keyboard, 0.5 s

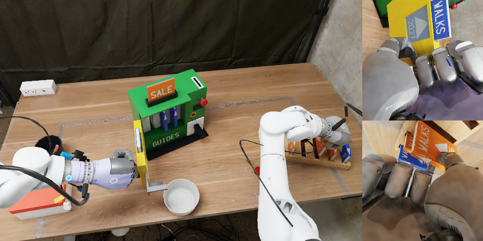R 503 769 566, 11 97 24, -96 5 26, 9, tips -57 -152 226, -55 -169 227, -30 -142 132, -9 -145 129, 10 -152 121. L -161 713 423, 12 48 87, 99 0 -13, 0, tips -46 170 207, -49 177 211, -24 157 120, -4 160 116, 15 165 107. Camera 876, 0 77 64, 100 0 0

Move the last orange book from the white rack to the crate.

R> a1 f10 s1 k1 e1 j1 x9
